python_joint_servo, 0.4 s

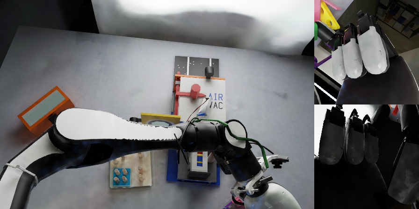R joints -42 -17 57 -37 40 -11, 398 -306 245, -9 66 -74, -92 -35 -19, 18, tips 46 93 67, 49 49 71, 28 75 5, 41 72 -10, 52 72 -28. L joints 23 -117 94 111 -60 12, 245 -213 48, -28 7 -96, -69 -71 15, 6, tips 36 -87 69, 37 -54 71, 22 -73 10, 36 -72 -4, 50 -71 -18. Camera 163 20 731, 40 9 -91, 21 -98 0
right.servo_j([-0.730, -0.304, 0.987, -0.653, 0.703, -0.193])
right.gripper.move(0.018)
right.move_thumb(0.046, 0.093, 0.067)
right.move_index(0.049, 0.049, 0.071)
right.move_middle(0.028, 0.075, 0.005)
right.move_ring(0.041, 0.072, -0.010)
right.move_little(0.052, 0.072, -0.028)
left.servo_j([0.393, -2.045, 1.647, 1.932, -1.050, 0.203])
left.gripper.move(0.006)
left.move_thumb(0.036, -0.087, 0.069)
left.move_index(0.037, -0.054, 0.071)
left.move_middle(0.022, -0.073, 0.010)
left.move_ring(0.036, -0.072, -0.004)
left.move_little(0.050, -0.071, -0.018)

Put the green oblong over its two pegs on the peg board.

right.gripper.move(0.024)
right.move_thumb(0.046, 0.093, 0.066)
right.move_index(0.049, 0.050, 0.071)
left.servo_j([0.360, -2.022, 1.606, 1.940, -1.040, 0.163])
left.gripper.move(0.000)
